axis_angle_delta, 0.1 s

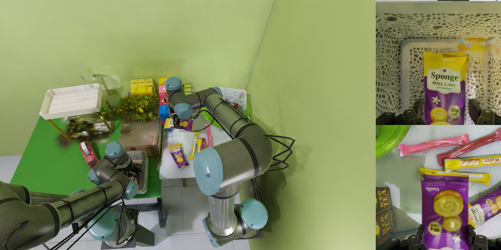R 508 -10 175, -1 0 -100, -99 16 1, 59. L 283 272 21, 0 0 -100, 0 100 0, 69. Camera -135 -48 1098, 56 -1 -83, -6 -100 -2

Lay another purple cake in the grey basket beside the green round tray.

right position: 0.0 -0.1 2.4; rotation: 0.41 -0.91 -0.04 0.2
left position: 0.0 0.0 1.5; gripper: 6.9
